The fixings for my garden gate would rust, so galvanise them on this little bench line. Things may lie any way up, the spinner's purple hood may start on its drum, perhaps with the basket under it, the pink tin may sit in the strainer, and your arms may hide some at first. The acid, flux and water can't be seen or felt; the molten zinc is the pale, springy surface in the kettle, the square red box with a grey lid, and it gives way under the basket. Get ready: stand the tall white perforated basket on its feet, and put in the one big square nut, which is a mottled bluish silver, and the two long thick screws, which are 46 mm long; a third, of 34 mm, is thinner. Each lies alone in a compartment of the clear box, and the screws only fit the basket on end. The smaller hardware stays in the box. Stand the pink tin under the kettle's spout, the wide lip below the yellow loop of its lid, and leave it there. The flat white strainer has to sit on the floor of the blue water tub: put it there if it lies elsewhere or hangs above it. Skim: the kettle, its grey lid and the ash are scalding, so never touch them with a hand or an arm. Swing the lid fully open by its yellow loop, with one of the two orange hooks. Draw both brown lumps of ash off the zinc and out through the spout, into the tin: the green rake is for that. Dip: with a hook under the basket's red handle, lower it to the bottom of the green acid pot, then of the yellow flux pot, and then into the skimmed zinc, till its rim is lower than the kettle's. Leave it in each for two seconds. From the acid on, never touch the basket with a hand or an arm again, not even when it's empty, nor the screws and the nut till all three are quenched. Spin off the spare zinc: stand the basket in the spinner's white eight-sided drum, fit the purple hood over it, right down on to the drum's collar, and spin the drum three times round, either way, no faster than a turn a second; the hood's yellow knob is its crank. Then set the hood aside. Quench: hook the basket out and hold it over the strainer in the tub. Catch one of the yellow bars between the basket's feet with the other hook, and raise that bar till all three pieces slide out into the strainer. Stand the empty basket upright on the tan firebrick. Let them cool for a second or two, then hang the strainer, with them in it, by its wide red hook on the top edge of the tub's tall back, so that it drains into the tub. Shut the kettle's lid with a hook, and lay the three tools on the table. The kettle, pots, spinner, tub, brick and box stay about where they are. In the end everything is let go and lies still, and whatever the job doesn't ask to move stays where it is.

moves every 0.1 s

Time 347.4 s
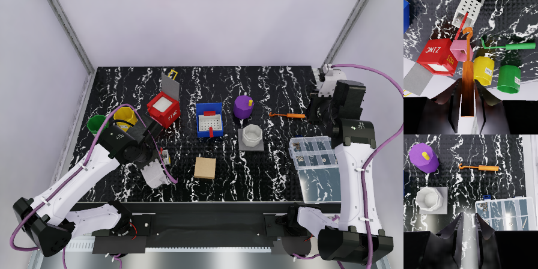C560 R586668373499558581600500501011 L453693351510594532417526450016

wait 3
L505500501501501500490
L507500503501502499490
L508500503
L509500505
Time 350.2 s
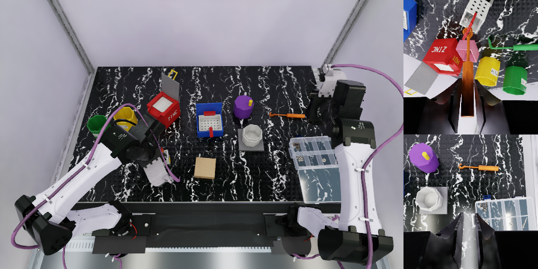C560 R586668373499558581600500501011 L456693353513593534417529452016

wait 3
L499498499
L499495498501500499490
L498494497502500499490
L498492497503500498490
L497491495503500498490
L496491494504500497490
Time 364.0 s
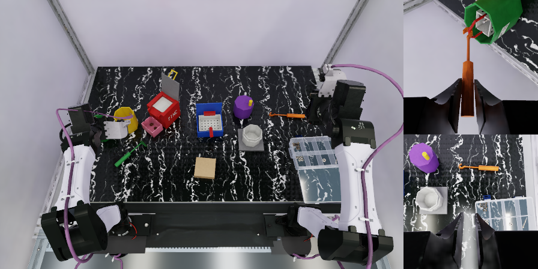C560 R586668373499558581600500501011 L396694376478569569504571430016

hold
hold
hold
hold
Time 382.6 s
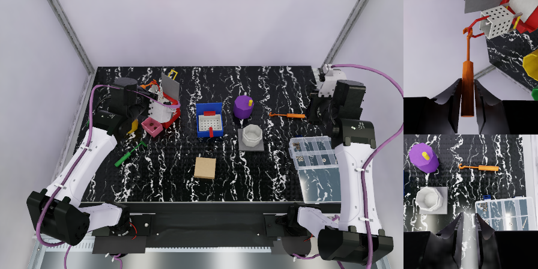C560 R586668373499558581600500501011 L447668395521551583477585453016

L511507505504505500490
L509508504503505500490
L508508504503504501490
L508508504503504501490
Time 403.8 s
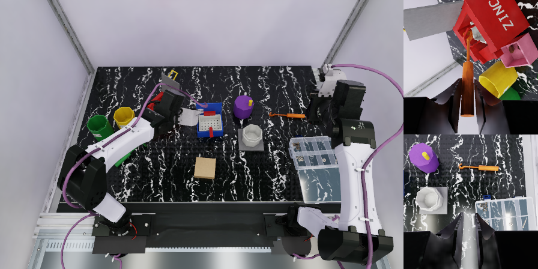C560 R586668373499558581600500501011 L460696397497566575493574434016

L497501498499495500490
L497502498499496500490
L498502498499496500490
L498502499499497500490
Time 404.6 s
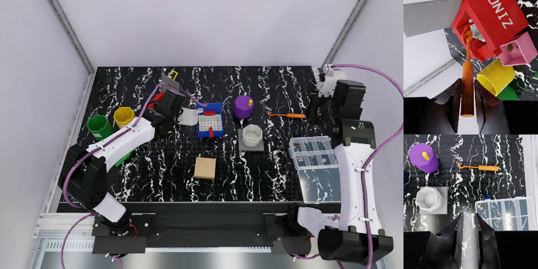C560 R586668373499558581600500501011 L459696397494567574496574433016

hold
hold
hold
hold
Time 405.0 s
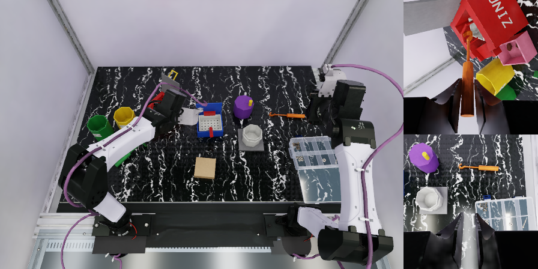C560 R586668373499558581600500501011 L459696397494567574497574433016

hold
L501498501
L502497502
L502496502
L502497502501501500490
L501495500502500499490
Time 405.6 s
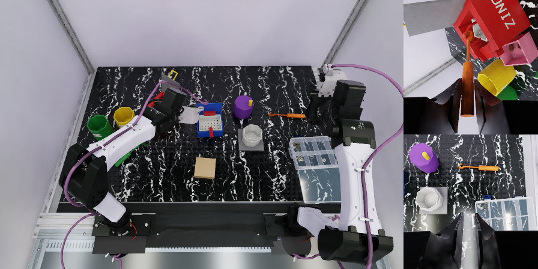C560 R586668373499558581600500501011 L460695397494567574497574433016

L500494500
L500491499503500498490
L499488498503501498490
L498486497504501497490
L498484496504501497490
L497481495505500497490
L496481495505500497490
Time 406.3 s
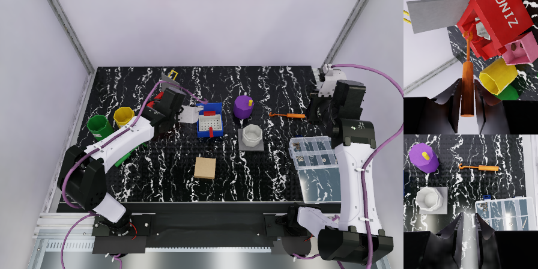C560 R586668373499558581600500501011 L460693397495565576497576435016

L496481495505500497490
L495479495506500496490
L495477496507500496490
L495477496507500495490
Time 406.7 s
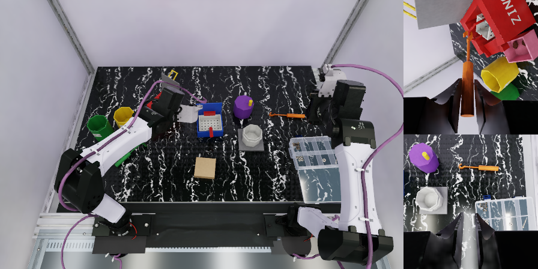C560 R586668373499558581600500501011 L459690396496564577498577436016

L496480497506500496490
L496484498505500497490
L497488499504500497490
L497490499504500498490
L497489499504500498490
L497490499504500498490
L497489499504500498490
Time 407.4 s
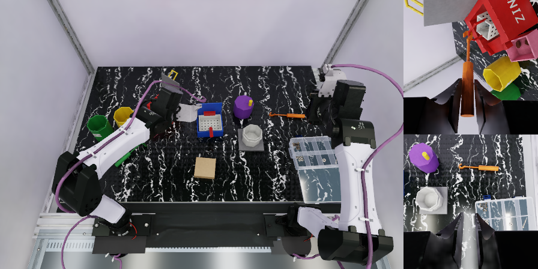C560 R586668373499558581600500501011 L459688395496562578500578438016

L497491499504500498490
L498494500503500498490
hold
L501503502
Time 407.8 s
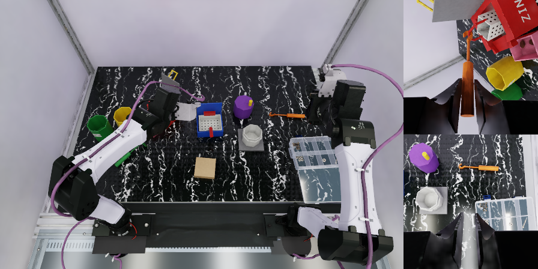C560 R586668373499558581600500501011 L458685395498560580501580440016

L501504502
L501503501
L501503501
L501503501
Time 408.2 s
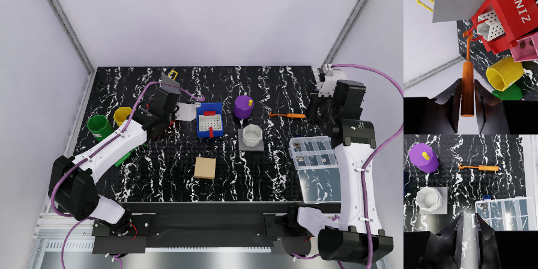C560 R586668373499558581600500501011 L459685395498559580502580441016

L501503501
L500503501
L500503501
L500503500
L500503500
L500503500
L500502501
L501502500
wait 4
L500497500
L499494499501500499490
L499490499502500499490
L499486499503500498490
L498480497503500498490
L497475495502500499490
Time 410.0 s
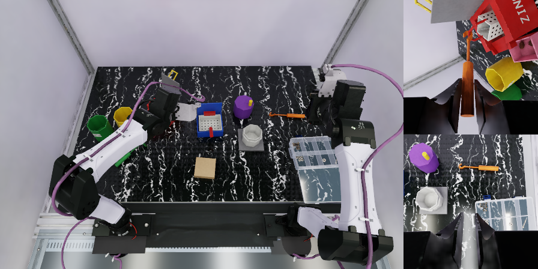C560 R586668373499558581600500501011 L459685395498560580501580440016

L496470494500500500490
L495465493499500501490
L497459493498501501490
L499458492497501502490
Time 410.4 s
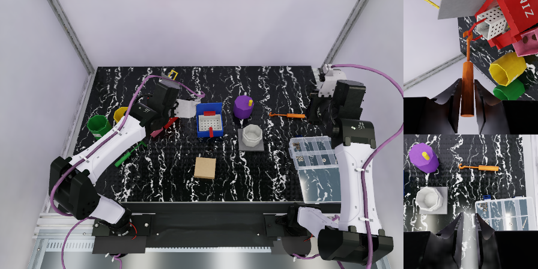C560 R586668373499558581600500501011 L458679394497561579500579439016

L502457490497501502490
L504458488498500503490
L510463483498501503490
L515465478499503503490
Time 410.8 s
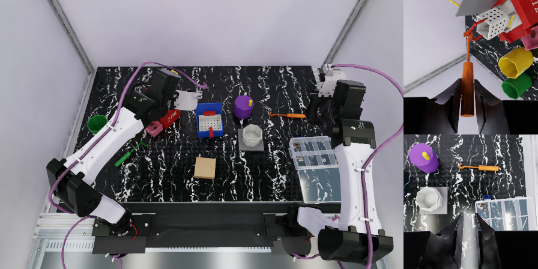C560 R586668373499558581600500501011 L461667393499562579498579438016

L521466472501503502490
L523466469503503501490
L525470468504502500490
L526474468505502500490
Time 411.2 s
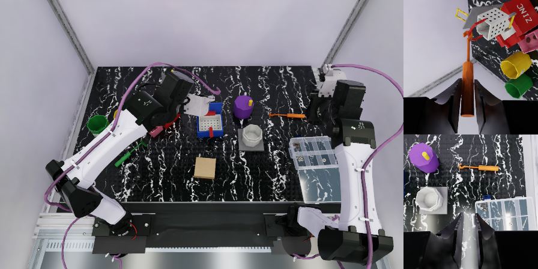C560 R586668373499558581600500501011 L470659385505561579492579440016

L518479475504500500490
L519483477504500500490
L521483478504501500490
L519484480504500500490
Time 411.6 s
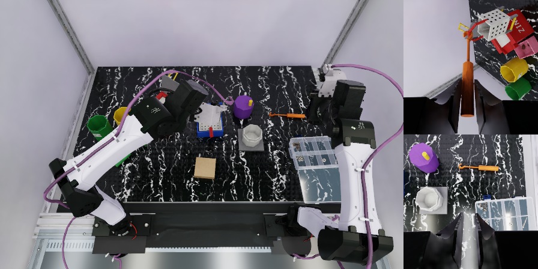C560 R586668373499558581600500501011 L480657378511559580489580442016

L524486478504502499490
L526487479504502499490
L521488482504501499490
L525489483505502499490
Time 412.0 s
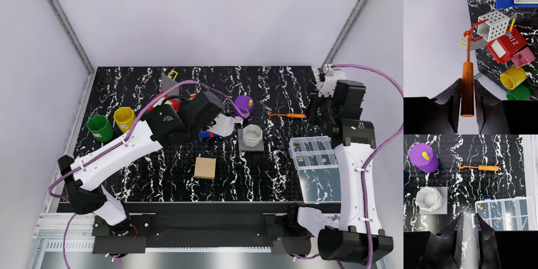C560 R586668373499558581600500501011 L491656371517559579484581444016

L527489485505502499490
L524488487505501498490
L530488490506502497490
L532489492507502496490
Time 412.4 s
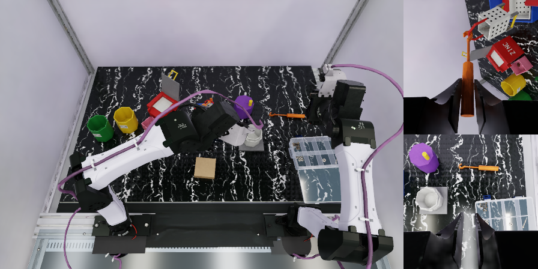C560 R586668373499558581600500501011 L502658367522558578478581446016

L530487494507501495490
L535487496508502494490
L538487498508503494490
L533486499508503494490
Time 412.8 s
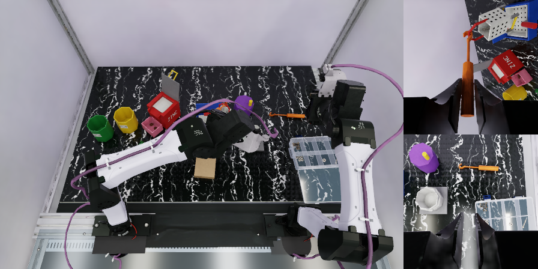C560 R586668373499558581600500501011 L514660365528556578476583449016

L536489500508504495490
L538491500507505495490
L534490501507504495490
L537494501506504495490
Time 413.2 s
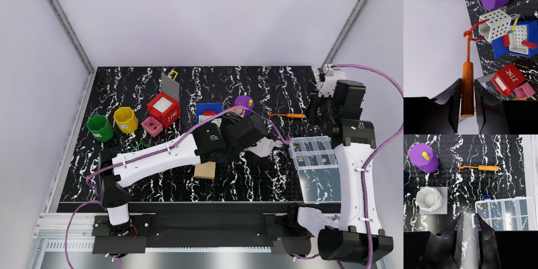C560 R586668373499558581600500501011 L524664365533554578474584452016

L538498500506505495490
L534496500505505494490
L532503500505505495490
L529507500504505496490
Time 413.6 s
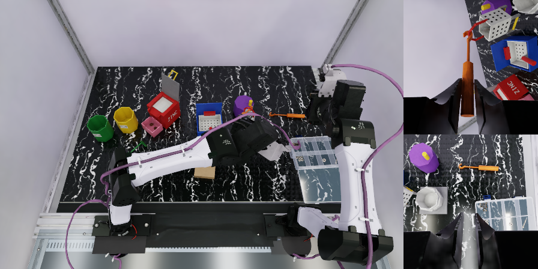C560 R586668373499558581600500501011 L534668366537551578473586456016

L525508499504504497490
L521516498502504499490
L517519497502503501490
L513517497501503501490
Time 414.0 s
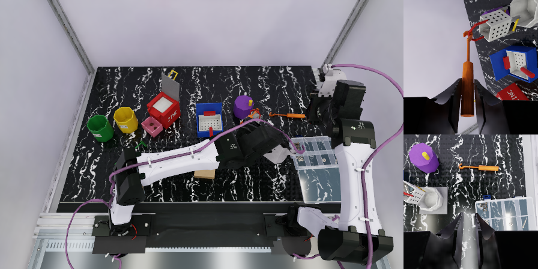C560 R586668373499558581600500501011 L539674366539551577472586458016

L510509497
L507506497
L505505497501502500490
L503506496
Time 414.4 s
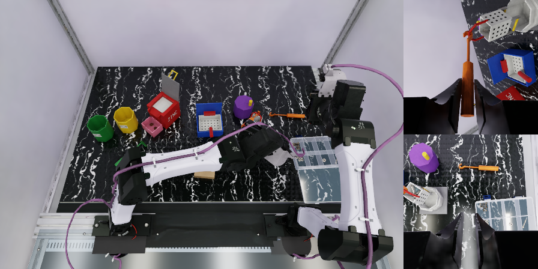C560 R586668373499558581600500501011 L540677366539551577471586458016

L503507496501501502490
L503505496
L503503497
L502499497502500499490
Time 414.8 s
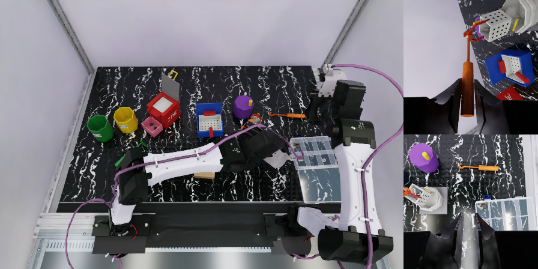C560 R586668373499558581600500501011 L540680366539552576469585458016

L501496497
L501494498
L501493497
L500493497
L500493497
L500493497
L500494497
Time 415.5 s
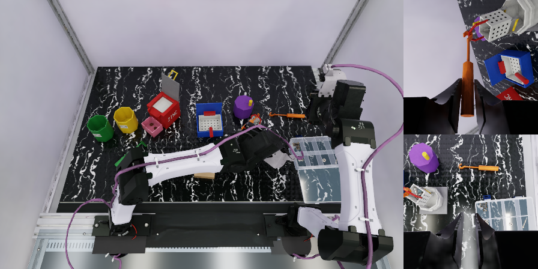C560 R586668373499558581600500501011 L541680366539552576469585458016

L500494498
L499494499
L498495500
L497495501
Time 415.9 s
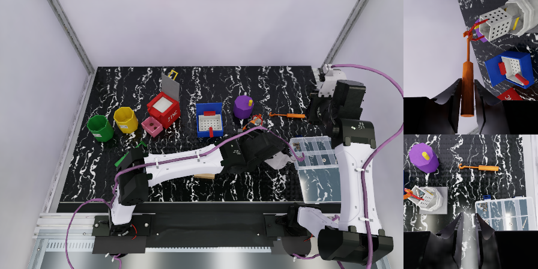C560 R586668373499558581600500501011 L541680365540551576469586459016

L497495501
L498496501
L498496500
L499497500
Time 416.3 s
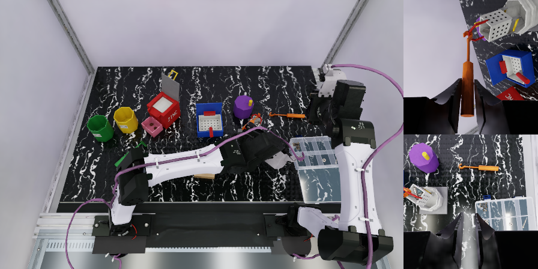C560 R586668373499558581600500501011 L541680365539550577469586459016

L499497500
L499497500
L499497500
L499497500
L499497500
L499497500
L499498500
L500498500
L500498500
hold
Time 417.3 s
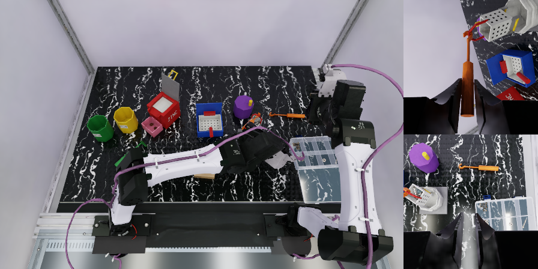C560 R586668373499558581600500501011 L541679365539550577470586459016

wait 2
L500500500
L500501500
L501505500499500501490
L502508501
L502509501
L503511501499500502490
L503514501
L504515501499500503490
L504516501499500503490
L504517501499500503490
L504518502499500504490
L504516501499500503490
L503515501499500503490
L503515502499500503490
L503515502499500503490
L503515501499500503490
L504515501499500503490
L504515501499500503490
L503515501499500503490
L503514501499500503490
L503513501
L502509501
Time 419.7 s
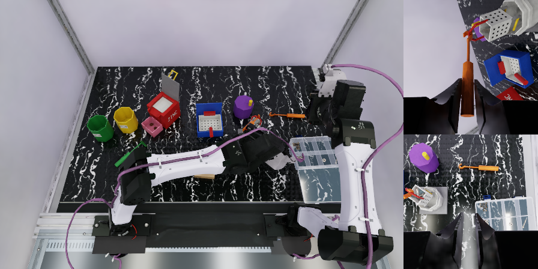C560 R586668373499558581600500501011 L541682366538551577468585459016

L501504500
hold
L500498499
L500498500
L500498500
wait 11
L500501500
L500503500499500500490
L500507500499500501490
L500511499499500502490
L501515499499500504490
L502519499499500505490
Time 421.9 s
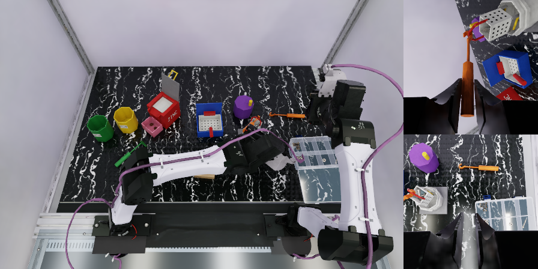C560 R586668373499558581600500501011 L542683366537552577467585459016

L502523500498500505490
L502526500498500506490
L502527500498500506490
L502527499498500507490
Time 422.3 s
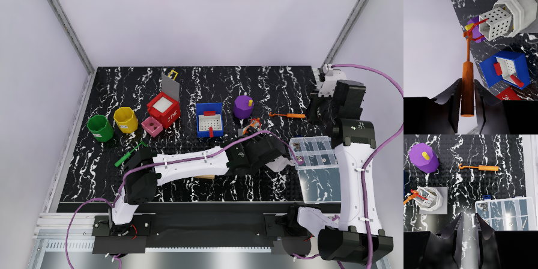C560 R586668373499558581600500501011 L542687366536554576464583458016

L502527500498500506490
L502527500498500506490
L502524501498500505490
L502522501498500505490
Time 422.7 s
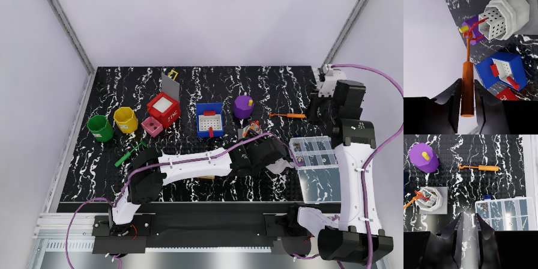C560 R586668373499558581600500501011 L543691366534556576462582457016

L503521502499500504490
L503520502499500504490
L503518502499500504490
L502517502499500504490
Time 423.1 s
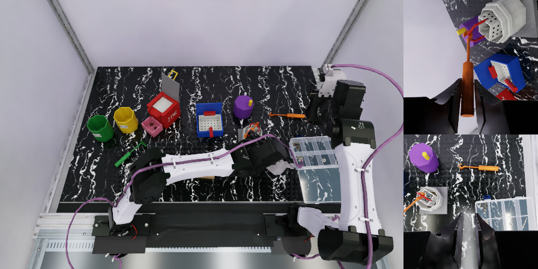C560 R586668373499558581600500501011 L544694366533556576461581457016

L501518502498499504490
L500517503498499504490
L500515501498500504490
L499514500499500504490
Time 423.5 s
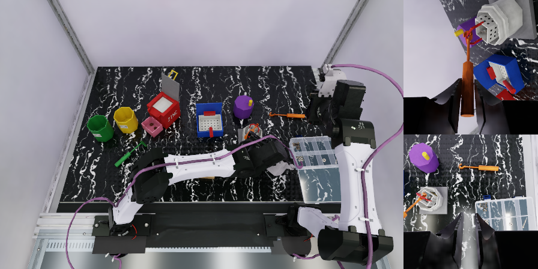C560 R586668373499558581600500501011 L544696366533557575460581457016

L499512500499500504490
L499512500499500504490
L498513500498500504490
L498513500498500504490
L498513500498500504490
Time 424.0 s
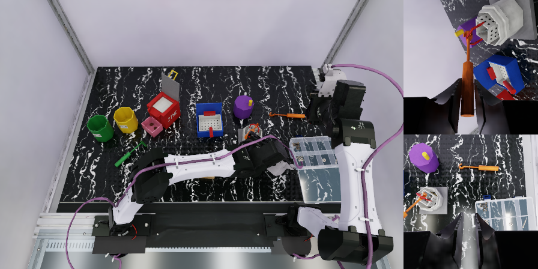C560 R586668373499558581600500501011 L544696366533557575460581457016

L498512500499500504490
L498511500499500504490
L498507499499500503490
L498503499
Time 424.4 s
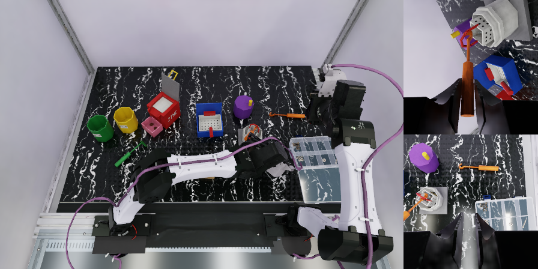C560 R586668373499558581600500501011 L544699366531558575458579456016

L498501500
hold
hold
hold
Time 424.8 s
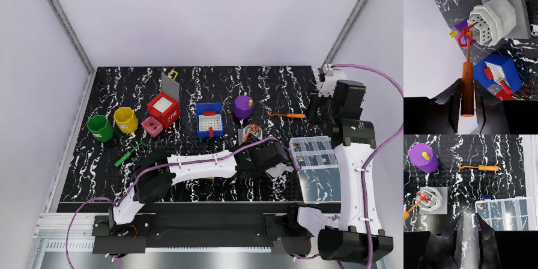C560 R586668373499558581600500501011 L544699366531559575457579456016

hold
L498497497500500501490
L496495495499501502490
L496495495
L496493493499501502490
L497491493
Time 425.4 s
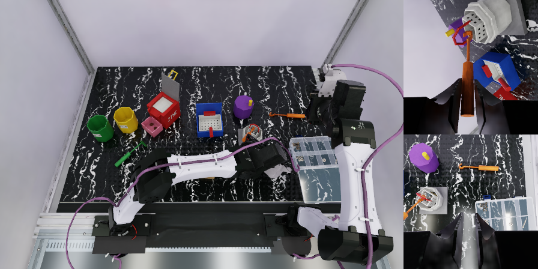C560 R586668373499558581600500501011 L542700366528561574454576455016

L496490492500502501490
L496488492500501501490
L498489493
L499490494
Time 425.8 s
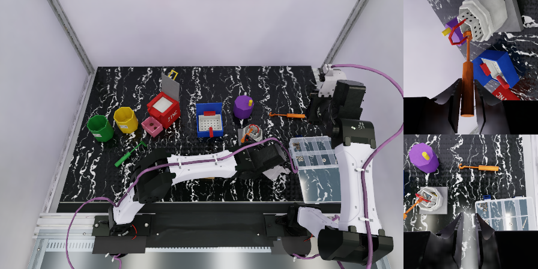C560 R586668373499558581600500501011 L541701366526562574452575454016

L500489495
L501489495
L501488495
L501488495
L501488495
L501488495
L501489496
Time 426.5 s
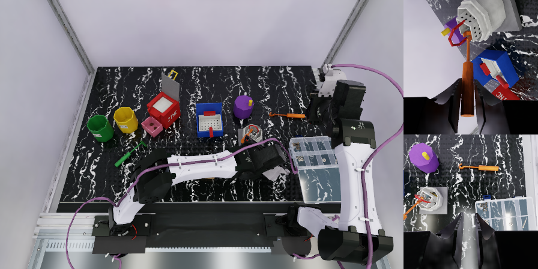C560 R586668373499558581600500501011 L541701365526563573451574454016

L501488497
L500488499
L500488500501500497490
L500490501
